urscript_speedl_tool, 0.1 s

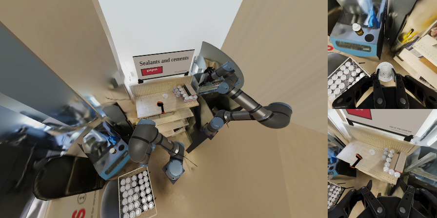R 408 646 798, -31 87 38, 77 0 63, 87. L -312 1172 303, -30 94 17, 49 0 87, 41. Camera 1072, 0 81 58, 100 0 0

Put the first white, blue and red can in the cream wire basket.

speedl(in_tool([0.000, 0.000, 0.000, 0.00, 0.00, 0.00]), a=5) # right
rq_move(1) # right
speedl(in_tool([-0.144, -0.199, 0.165, 0.10, -0.01, -0.27]), a=5) # left
rq_move(178) # left
